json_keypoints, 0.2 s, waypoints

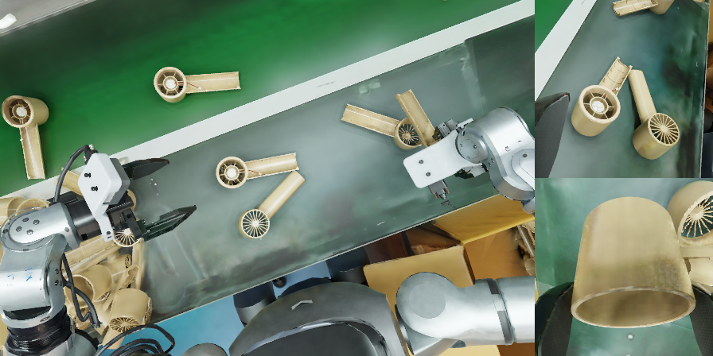R 157 -310 109, -12 -15 -98, 99 10 -13, 58. L 250 114 208, 4 -88 -48, -88 -26 40, 80. Camera 222 -10 699, -1 0 -100, -33 -94 0
{"right": {"points": [171.3, -292.6, 227.3, 118.8, -314.3, 114.5, 196.0, -306.3, 104.2]}, "left": {"points": [245.5, 219.1, 265.5, 206.2, 101.3, 227.5, 293.9, 126.8, 188.0]}}

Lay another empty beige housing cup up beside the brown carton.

{"right": {"points": [166.8, -307.5, 206.3, 125.7, -350.4, 98.2, 181.9, -348.3, 90.9]}, "left": {"points": [245.5, 218.9, 265.2, 205.8, 101.0, 227.5, 294.0, 126.5, 187.6]}}
